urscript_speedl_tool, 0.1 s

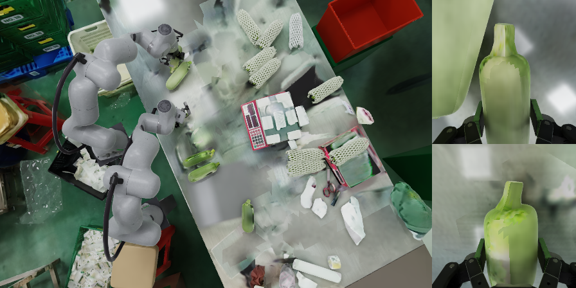R -246 1543 308, 0 100 0, 44 0 -90, 73. L -250 1546 714, 1 100 0, -96 1 27, 63. Camera 1567, 1 100 10, 100 -1 0

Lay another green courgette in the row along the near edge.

speedl(in_tool([0.003, 0.001, -0.003, 0.04, -0.03, 0.00]), a=5) # right
rq_move(0) # right
speedl(in_tool([0.000, 0.000, 0.000, -0.02, 0.00, 0.00]), a=5) # left
rq_move(189) # left
